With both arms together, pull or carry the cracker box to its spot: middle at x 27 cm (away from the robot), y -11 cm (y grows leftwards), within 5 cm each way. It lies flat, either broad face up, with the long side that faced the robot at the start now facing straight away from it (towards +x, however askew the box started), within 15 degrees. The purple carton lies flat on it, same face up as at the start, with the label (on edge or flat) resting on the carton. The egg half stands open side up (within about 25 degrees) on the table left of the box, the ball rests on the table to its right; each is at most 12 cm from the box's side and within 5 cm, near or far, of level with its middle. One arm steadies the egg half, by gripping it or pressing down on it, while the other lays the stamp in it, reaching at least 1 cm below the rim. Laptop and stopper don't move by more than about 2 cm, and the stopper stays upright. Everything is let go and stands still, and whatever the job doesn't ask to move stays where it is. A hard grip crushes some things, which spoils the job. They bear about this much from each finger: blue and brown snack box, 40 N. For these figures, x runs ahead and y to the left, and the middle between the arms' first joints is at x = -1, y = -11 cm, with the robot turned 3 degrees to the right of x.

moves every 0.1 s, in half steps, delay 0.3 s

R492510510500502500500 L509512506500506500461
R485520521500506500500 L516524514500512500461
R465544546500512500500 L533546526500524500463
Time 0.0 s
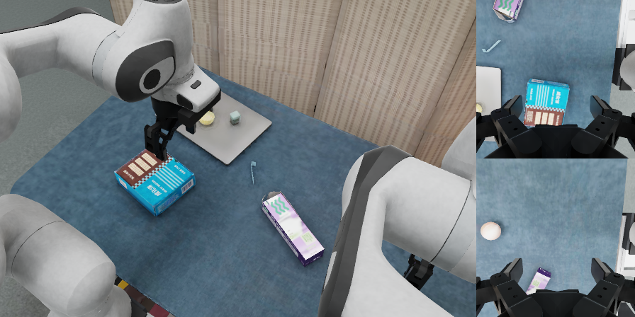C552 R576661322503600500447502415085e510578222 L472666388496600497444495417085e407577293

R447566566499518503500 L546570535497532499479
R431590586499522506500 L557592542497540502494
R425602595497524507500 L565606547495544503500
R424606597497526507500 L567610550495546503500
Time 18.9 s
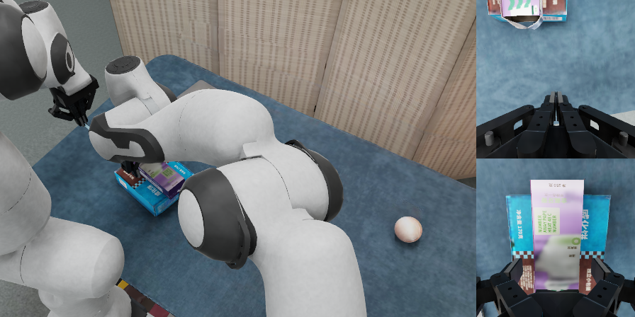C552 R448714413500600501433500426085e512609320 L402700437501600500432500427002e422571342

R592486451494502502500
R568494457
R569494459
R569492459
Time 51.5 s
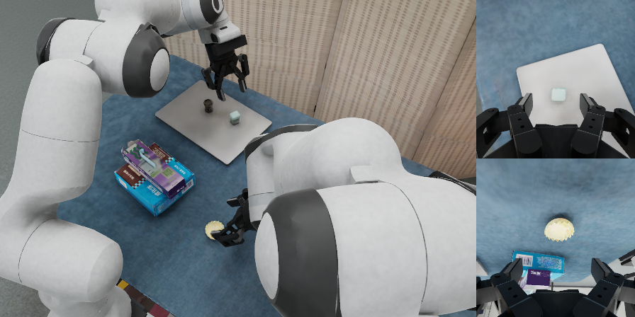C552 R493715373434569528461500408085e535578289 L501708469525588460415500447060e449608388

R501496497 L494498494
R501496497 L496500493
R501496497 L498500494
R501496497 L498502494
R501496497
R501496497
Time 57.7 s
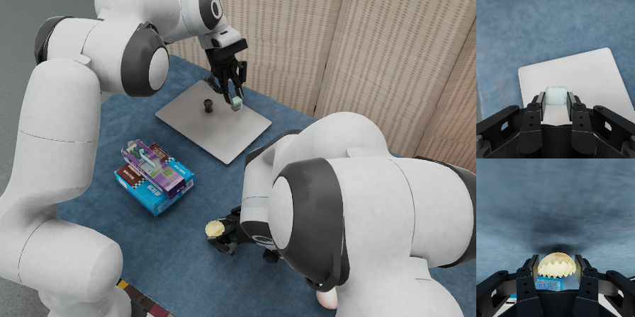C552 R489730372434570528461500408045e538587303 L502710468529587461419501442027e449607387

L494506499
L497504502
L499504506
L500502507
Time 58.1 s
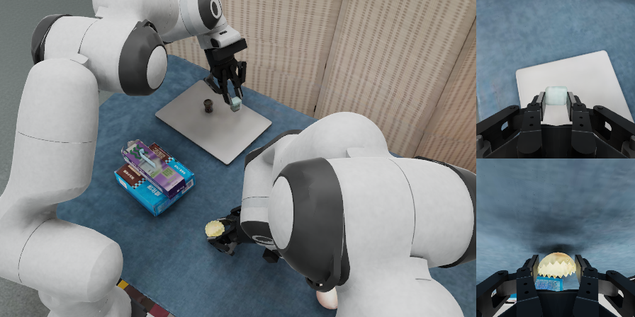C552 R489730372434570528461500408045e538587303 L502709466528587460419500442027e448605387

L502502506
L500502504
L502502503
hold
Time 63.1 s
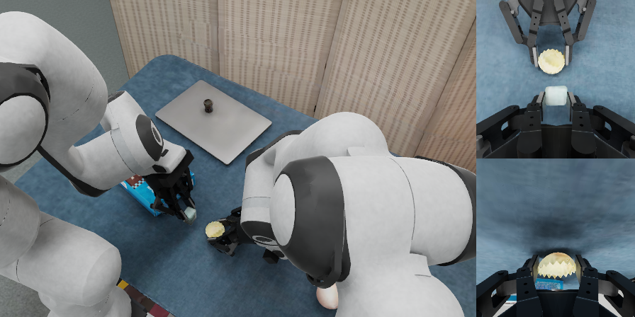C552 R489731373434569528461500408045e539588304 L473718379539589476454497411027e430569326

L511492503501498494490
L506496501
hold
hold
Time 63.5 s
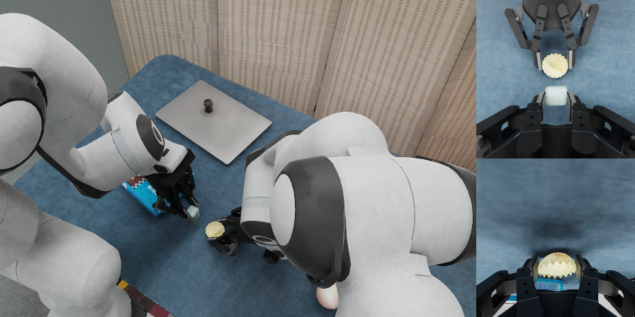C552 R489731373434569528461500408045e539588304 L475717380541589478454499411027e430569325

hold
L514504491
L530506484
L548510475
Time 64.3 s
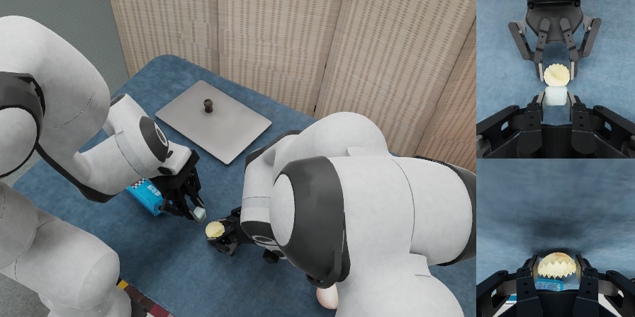C552 R489731373434570528461500408045e539588304 L480716377544587479455501410027e430569324

L529520486
L520522490499500506490
L510524496497500507490
R507500500 L504524500497498507490
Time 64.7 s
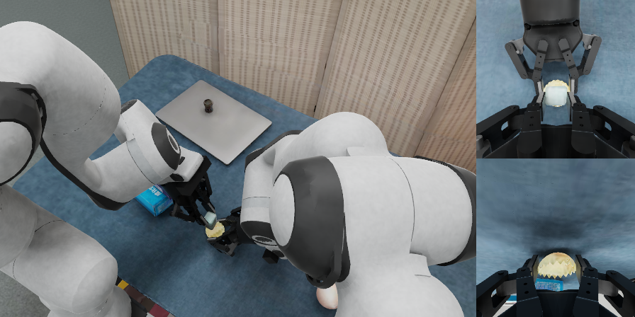C552 R489731373434570528461500408045e539588304 L486716374544587479454502411027e431569323

R508500502 L503526501497498507490
R508500502 L504526502497500507490
R508500502 L503526501497502507490
R508500502 L506524501497502507490
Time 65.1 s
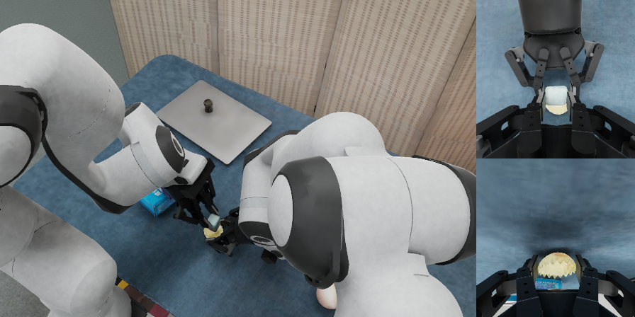C552 R488731372434570527462500408045e538588304 L488716373545587480455502411027e431569323

R508500502 L506524501
R508500502 L507524503
R506500501 L507524503
L508524505
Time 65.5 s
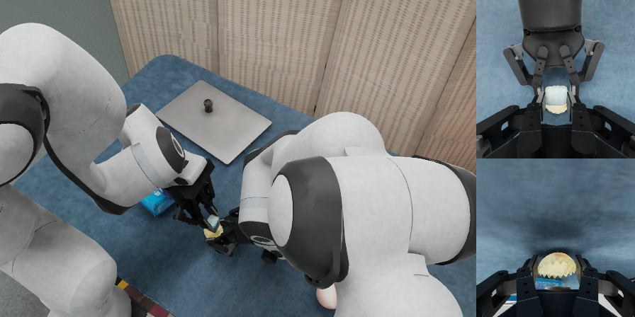C552 R488731372434570527462500408045e538588304 L487717373544587480455502411027e432569324

L508522505
R493500497 L508522505
R493500497 L505522504
R493500497 L505522504
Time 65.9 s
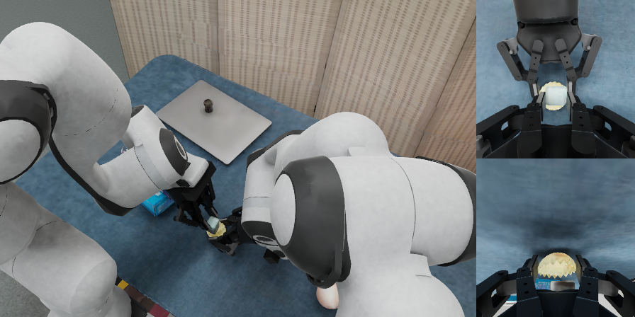C552 R490731373434570528460500408045e539588304 L487719373542588479455501411027e433569326

R493500497 L507522503
R493500497 L507522503
R493500497 L507522503
R496500498 L507524503
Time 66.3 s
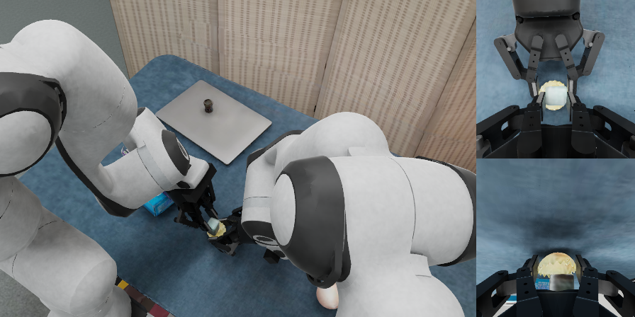C552 R490731373434570528460500408045e539588304 L487721373542588479455501411027e435570329

L507524503
L507520503
L507516503
L506512506
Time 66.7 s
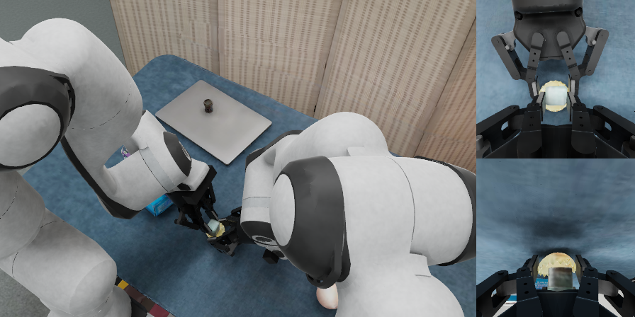C552 R489731373434570528461500408045e539588304 L487723373542588479455501411027e436570331

L506508506
L505508504
L505506504
L505506504
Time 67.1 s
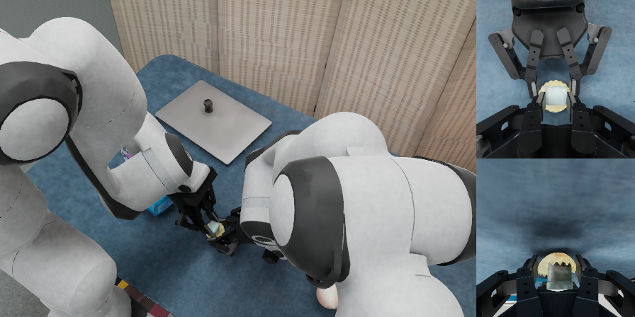C552 R489731373434570528461500408045e539588304 L487724373542588479454500411027e438570333

L504506502
L501504502
hold
hold
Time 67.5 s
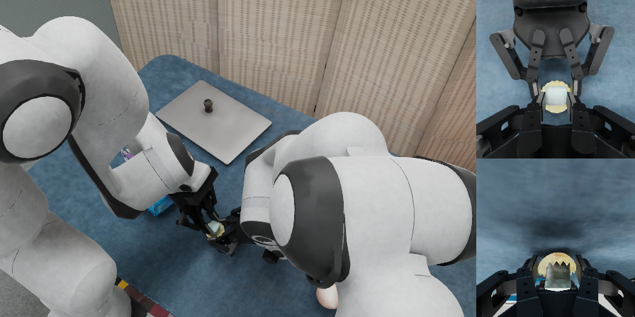C552 R489731373434570528461500408045e539588304 L488725373542588479454500411027e438571334

hold
hold
L498498501502498499514
L498498501502498499509
L498498501502500499517
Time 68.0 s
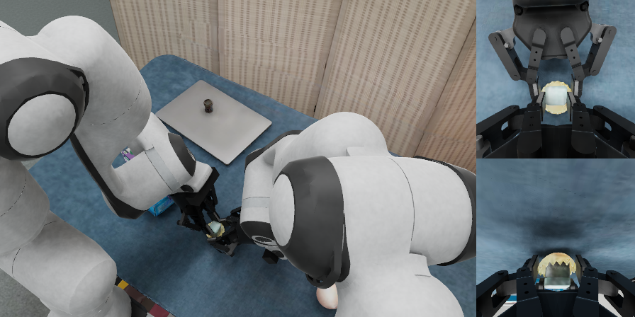C552 R489731372434570528461500408045e539588304 L488725373542588478454500411027e439571335

L497498499500500500509
L499498498500500500515
L499496498500500500509
L494486502500500500507
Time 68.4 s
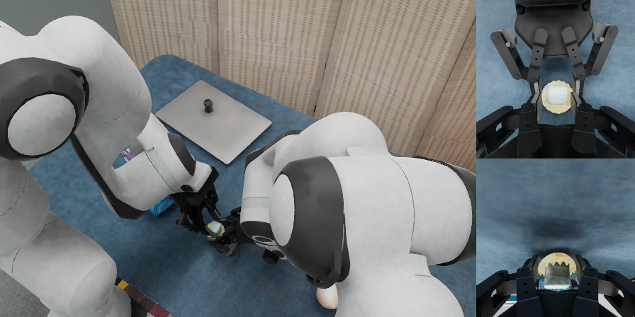C552 R489731373434570528461500408045e539588304 L488725373542588479455500411041e439571335

L488476503
R500500500500500500514 L481462507
R500500500500500500505 L473448510
R500498500500500500519 L467436511
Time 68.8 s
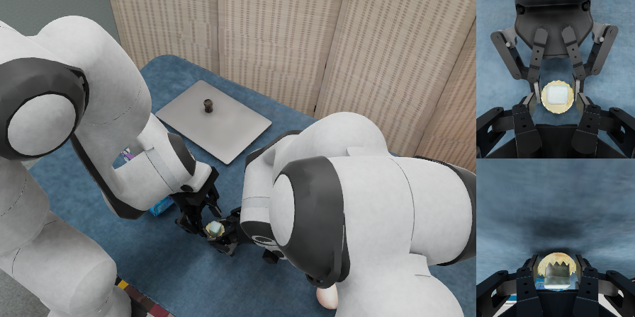C552 R489731372434570528461500408045e539588304 L488725373542588479455500411052e439571334

R500498500500500500513 L464430506
R497496499500500500528 L456432502497496499500
R497496499500500500518 L452436499497496502500
R508478495500500500515 L443440500494482513500
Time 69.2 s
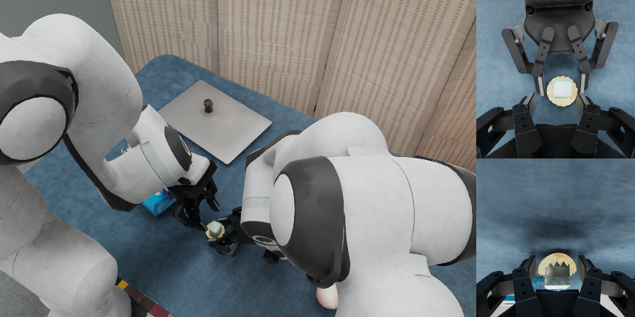C552 R490731372434570528461500408057e539588304 L486721377541589479454501411052e436570331

R519460488 L436444503491470523500
R533436484 L428448505489462531500
R542418481 L423450506486458535500
R545414500503490493500 L419456506486456537500
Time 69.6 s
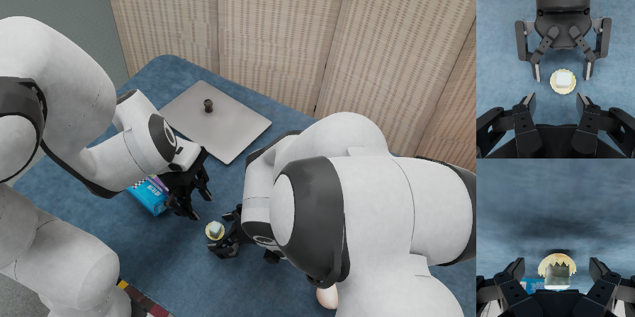C552 R490731372434570527462500407080e539587303 L481714380540589480459498409052e430569322

R545416519508474486500 L415460508487456539500
R536432553514456477500 L415466508488456541500
R528446582519444474500 L418468512488456541500
R521460608521438470500 L416474513491452539533
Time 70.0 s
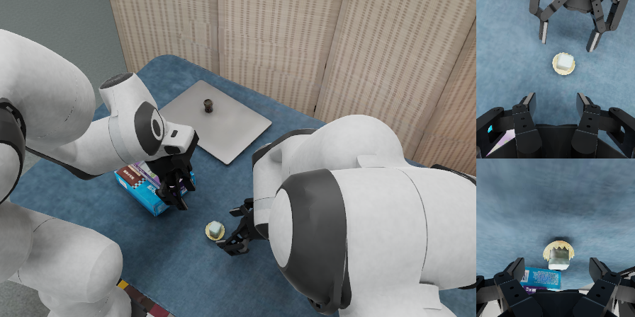C552 R496722371434571525467502406080e538582295 L472708383530593480480486403052e428569313

R517470621521436470500 L414480514495450536533
R506482626521434470500 L411488513500448533531
R497492627522432472500 L408494511503448531518
R483500624522432472460 L404502509506446529506e532512454
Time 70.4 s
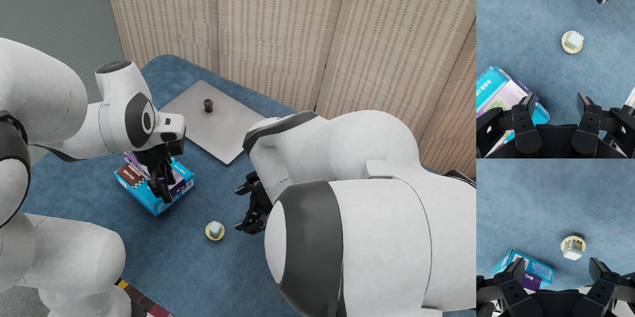C552 R503712379440579512501515401080e537579292 L462706386519596481505479402060e430570309

R474504620522432474460 L400508506509444530500e534512457
R461508607526430486460 L395516502510444531500
R455508597531426497460 L394518501511444533500
R448510587532424506460 L398518500510446531500
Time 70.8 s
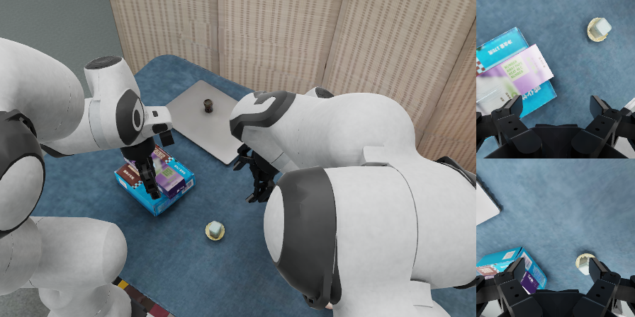C552 R505708394454589501541522411072e537583298 L452706390514598485533481408085e433571308

R444510580534422509462 L403516500510448531500
R433510578534422512475 L418512497507458526500
R424510574535422514489 L430510497508464524500
R418510573535422514500 L451506493505478518500
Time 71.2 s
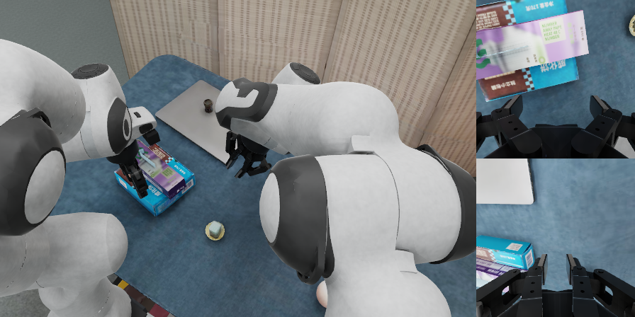C552 R500708404459591497572531438018e537589305 L440710392506599492559490420085e437571308

R417510571535422514500 L466504491502486515500
R417510571535422514500 L474502488500492512500
R415510572533424515499 L478500488500496512500
R415510572533424515499 L478500488499496510500
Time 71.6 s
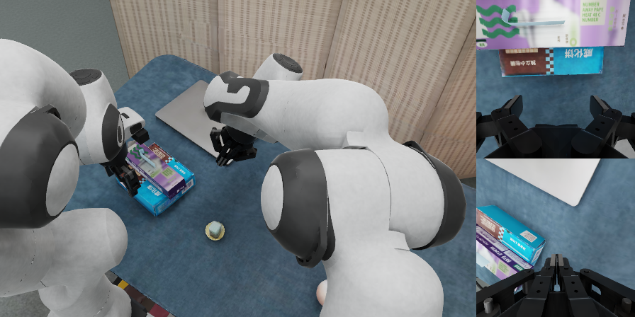C552 R491709411457590495589541480002e537595312 L433711394501600495572496430085e439571309

R414510573533424515499 L478500488499496510500
R411512573535424514499 L480500491501498509500
R408512572535424514499 L484498493502498506500
R413510569533430515499 L491496496
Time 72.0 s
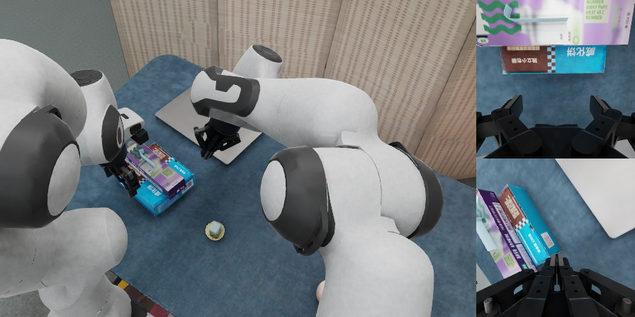C552 R481710417457590491586544525002e537603318 L432711393499600495573497432085e439571309

R418510566528436515499 L494494499e515506486
R441508553519458512499 L497494499e515506486
R461506543511478510499 L500494500
R478504533505492508499 L503496498
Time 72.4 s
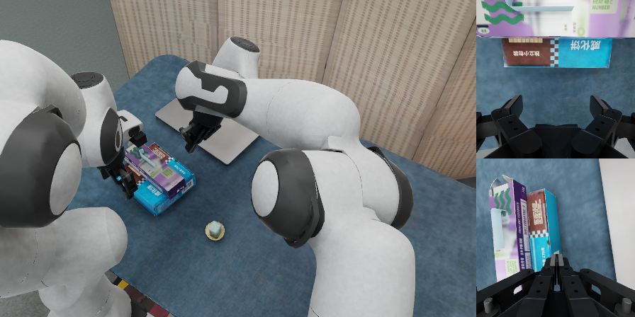C552 R470711424458590488566539564002e534613325 L430712392496600495574499432085e440571309

R485500526503498508499 L506498498
R485498521502500506499 L508500497
R484498520502502506499 L508502497
R485500517502502506499 L508502497
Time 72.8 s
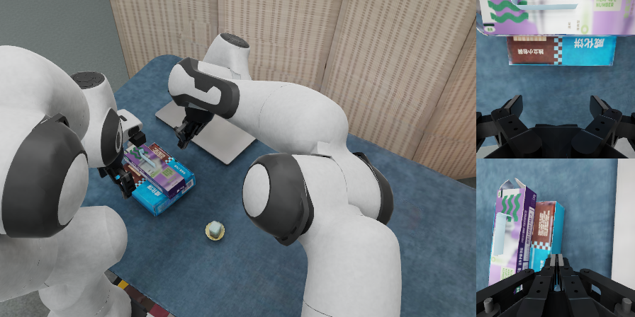C552 R466712427458590487555537575002e532619328 L429711392494600496573502432085e442572307

R488502510 L504500500
R493504507
R497502502
hold
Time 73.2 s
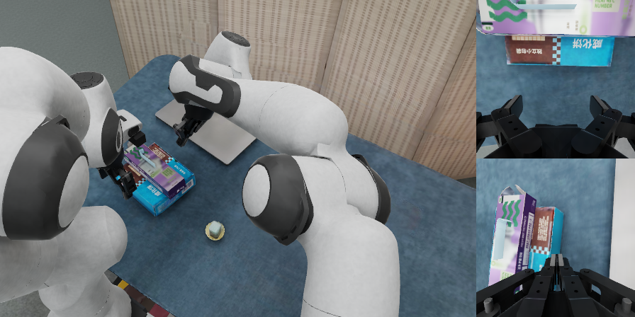C552 R465711429456589488554538575002e531621328 L430711392495600496574501433085e442572307

hold
R499496498
hold
hold
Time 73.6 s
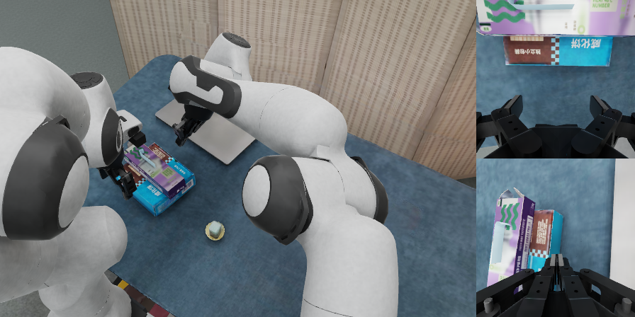C552 R464712430454588488554538575002e531622329 L430711392496600496574500432085e442572307

hold
R503498498
R503498498
R503498498
R503498498
R503498498
R503498498
R503498498
R503500498
R503502498
R502502496
R502502496
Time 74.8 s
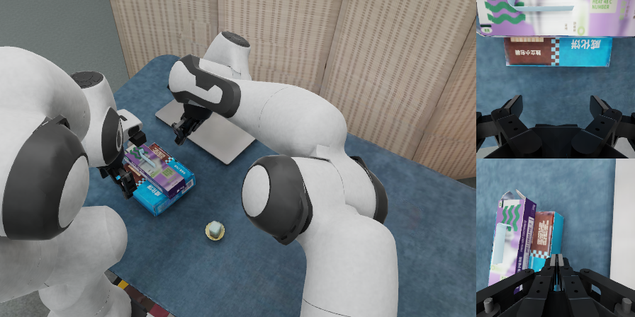C552 R464712430454588488554538575002e531622329 L430711392496600496574500432085e442572307

R501502497
hold
hold
hold
R500518500 L502520499
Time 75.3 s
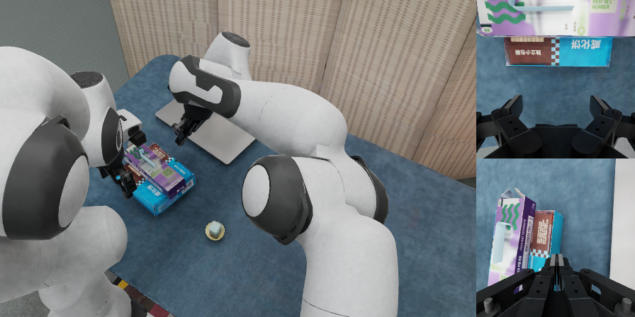C552 R464712430455588488554538575002e531622329 L430711392496600496574500432085e442572307

R499536498 L502538499
R499562498 L502566499
R497582499 L501592497
R495588503 L503602493
R491588508 L507602493493502500500
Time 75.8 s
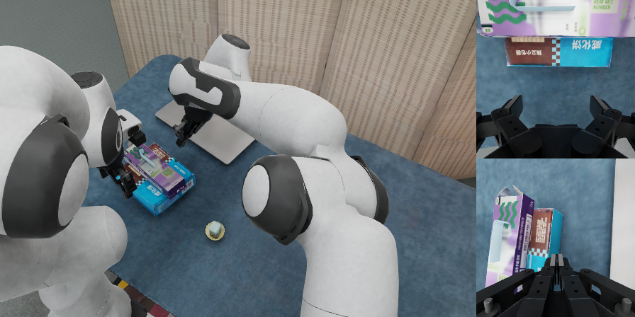C552 R465714429455589488555538575002e531622329 L430712392496600496574501433085e441572309

R489570509 L514584496494502499500
R489550512 L520566502
R486530511 L527542509
R484516512 L528526515
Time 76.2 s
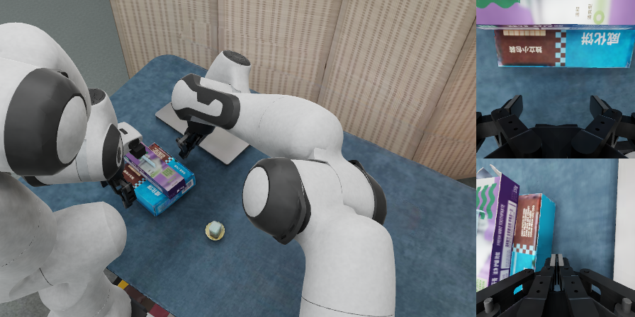C552 R466725427456589488555538574002e532626330 L427722392494600496573502432085e438570324

R483510511 L530516517504500495500
R483508506 L528512518507500496500
R481508503 L530512517507500496500
R481510500 L533514515506500494500
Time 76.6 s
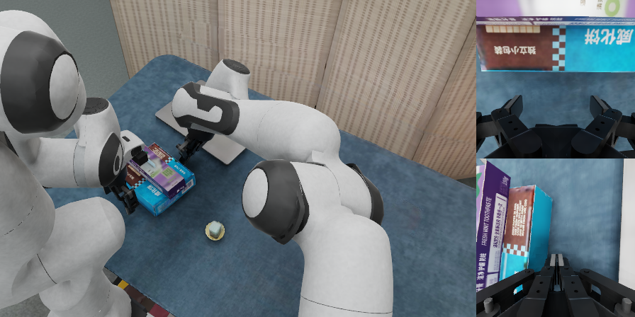C552 R465729427456589487555538574002e531628331 L428728392496600495574500432085e434570335

R480508494 L536514515505500492500
R479506492 L541512517506500491500
R474504485 L545512523506500491500
R469502481 L549510526506504491500
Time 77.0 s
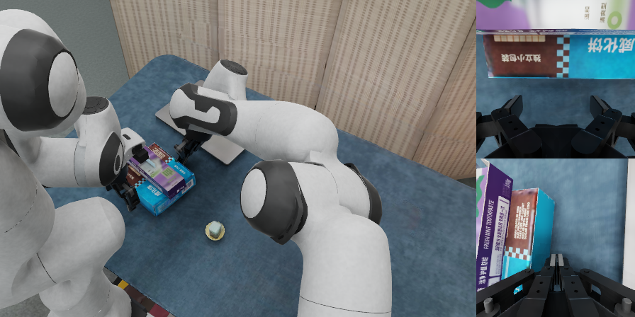C552 R464729427456589488555538575002e531628331 L428728394496600497573501432085e433570335

R465500477497498502499 L550510527506504491500
R462500474 L550508527506504491500
R462500477494498502499 L549508526505504492500
R460500473494498502499 L551506532505504492500
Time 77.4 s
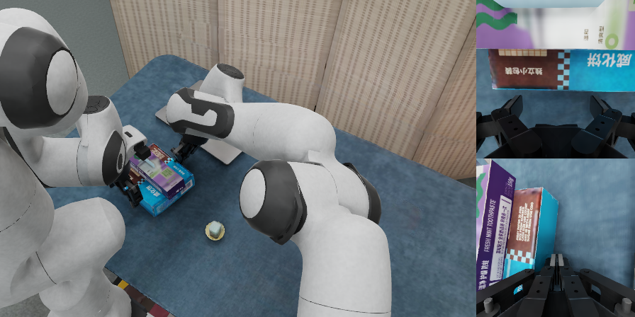C552 R461730425455589488554537575002e530628331 L430727396498600500574502433085e433570336

R457500473492498503499 L552506534505504492500
R456500471492498503499 L553504535507504493500
R455500469492498503499 L553504535507504493500
R456500471492498503499 L553504535506504491500
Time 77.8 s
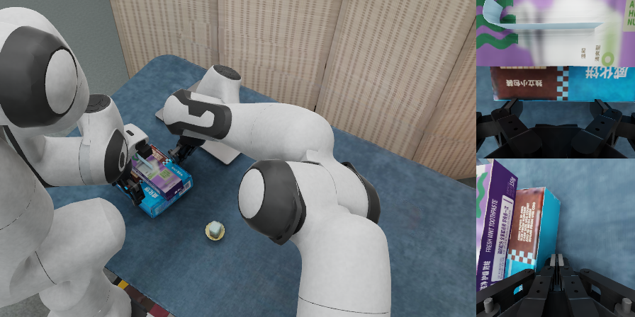C552 R460730424456589488553537576002e530627331 L431727397498600500574501432085e433570337

R456500471492498503499 L553504535506504491500
R456498471492498503499 L553502535507504493500
R457494470492498503499 L555498534506504494500
R457490470492498503499 L557494535506504494500
R460480471492498503499 L559484534506504494500
R462472470490498504499 L561474533506504494500
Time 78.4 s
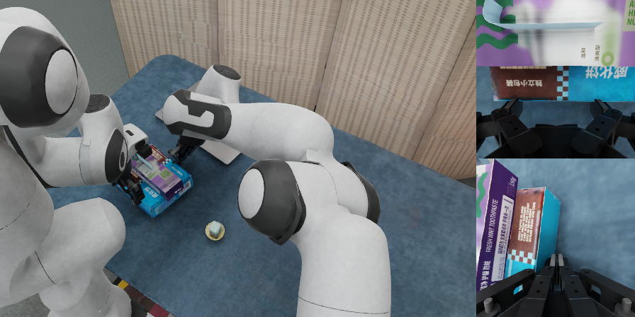C552 R460730424456589488553537576002e530627331 L431727397499600500573501432085e433570337

R465456467490500504499 L562456534506504494500
R466444465489498505499 L562440532508506497500
R468432464489498505499 L560424531511508498500
R466424460487500506499 L559414529512508500500
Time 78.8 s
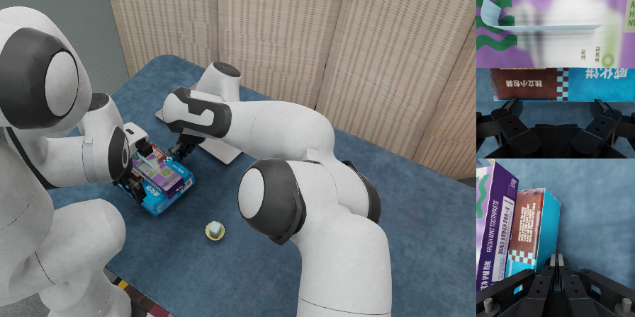C552 R461728425457589489553536577002e530626330 L433727398501600500575499433085e434570335

R463424460488500507499 L555410527512508500500
R460428459488500507499 L554412525512508500500
R457440458486500509499 L550422523511508498500
R456450459486500509499 L549432521511506498500
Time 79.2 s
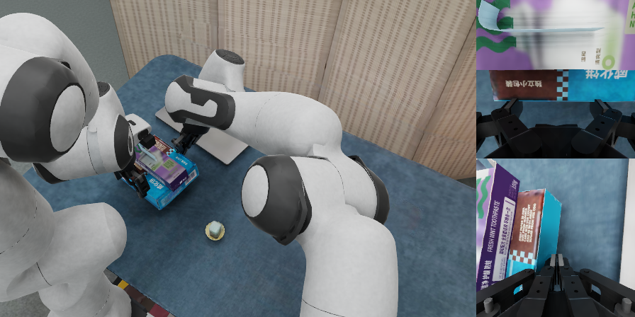C552 R464719426458590489554534577002e531621328 L436720398503600500575498434085e438570325

R449468461486500509499 L544452522509506499500
R447482460488500510499 L543466523508506497500
R445492461486500511499 L542478521508504497500
R442496461486500511499 L542484521507504496500
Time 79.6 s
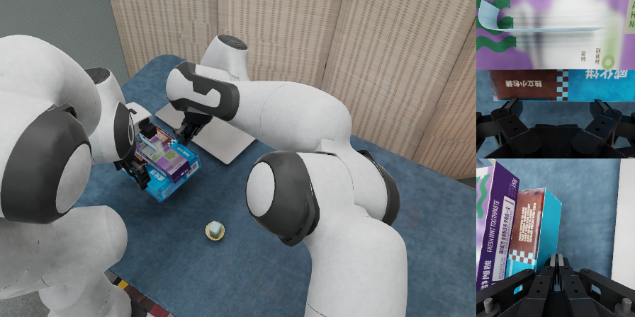C552 R466711426459591490554533577002e533616326 L438711399502600501574499433085e442571311

R443496462486500511499 L542484521507504496500
R443496462486500511499 L540484522507504496500
R442496464486500511499 L540484522508504497500
R442496464486500511499 L540484522508504497500
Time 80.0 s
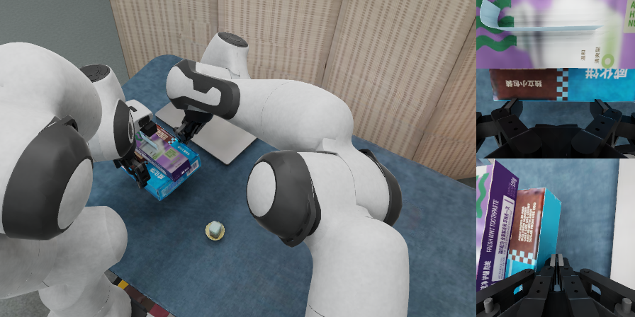C552 R467710425459591490554533577002e533615326 L438709398502600501574500432085e443572308

R442494456486506511499 L544484529508512495500
R442496449484514512499 L547482534508520495500
R453494444482528513499 L548484538508534495500
R463490441484538515499 L553486542508544495500
R474486436485546514499 L563488543507554496500
R482482433485550514499 L572494542505558497500
R490482431487552513499 L584500539503560498500
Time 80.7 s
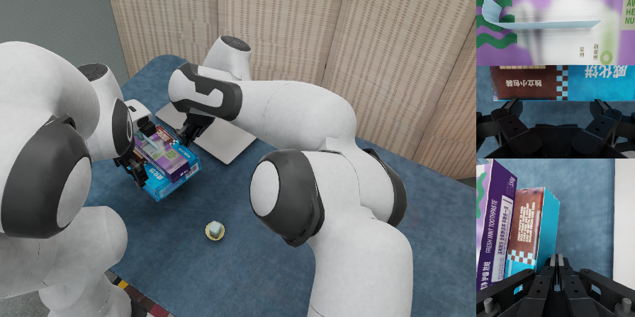C552 R468711424458590491560535572002e535613325 L438708399503600502568500427085e442572308

R493480433487554513499 L593506536500562500500
R501480433489554512499 L605510531499564498500
R503478434489554512499 L614512527497564499500
R509476435489554512499 L623514519496564498500
